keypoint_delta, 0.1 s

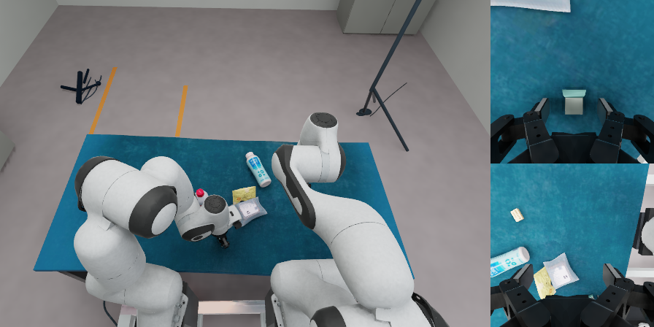R 209 836 479, -1 100 0, 4 0 -100, 85. L -75 1130 378, 0 100 0, 49 0 -87, 59. Camera 1154, 2 83 56, 100 -3 0

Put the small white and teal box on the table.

L500500500503500497498500504
